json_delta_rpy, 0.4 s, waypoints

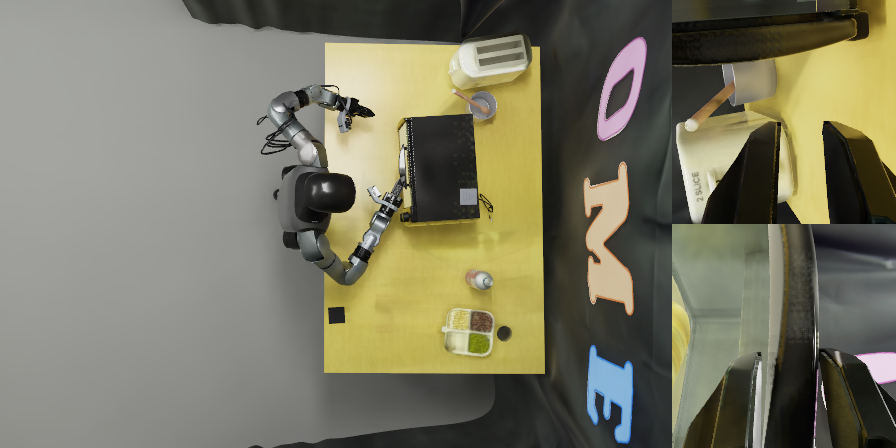R 288 88 196, 42 91 -1, 1 0 100, 20. L 181 314 115, 91 -19 -38, -37 8 -93, 14. Camera 32 -99 1988, 2 2 -100, 100 4 2

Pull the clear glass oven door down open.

{"right": {"position": {"x": -25.1, "y": -1.9, "z": -5.8}, "rotation": {"roll": 0.9, "pitch": -8.6, "yaw": -0.2}, "grip": 0.19}, "left": {"position": {"x": -0.1, "y": 0.0, "z": 0.0}, "rotation": {"roll": -0.1, "pitch": 0.1, "yaw": 0.0}, "grip": 0.19}}
